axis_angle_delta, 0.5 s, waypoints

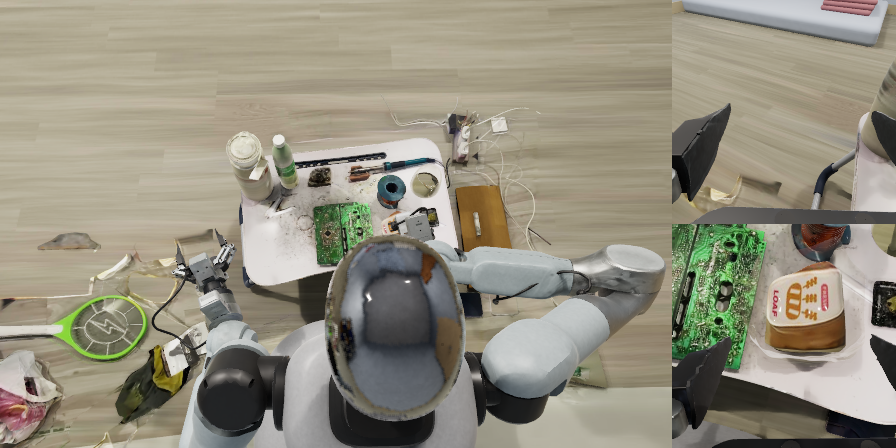R 361 -101 352, 49 12 -86, 25 -97 1, 91. L 339 394 438, 88 40 -26, 42 -91 0, 92. Camera -11 53 1513, 33 0 -94, -2 -100 -1

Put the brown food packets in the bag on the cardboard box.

right position: 2.2 -0.4 -2.5; rotation: 0.94 0.19 0.27 0.2; gripper: 9.2
left position: 0.0 0.0 0.0; rotation: -0.56 0.68 0.48 0.1
